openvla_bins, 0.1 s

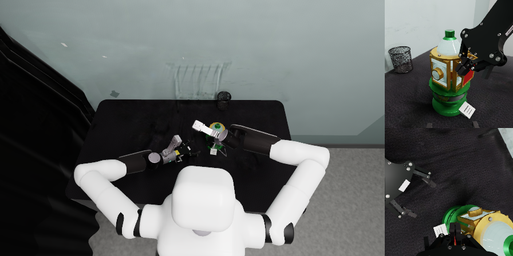R 86 57 1230, -31 2 95, 47 -87 18, 0. L 12 108 1283, 81 -24 53, 50 75 -43, 67. Camera 1249, 0 -50 -87

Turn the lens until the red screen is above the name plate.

131 130 127 128 126 124 0 128 128 128 128 128 128 255
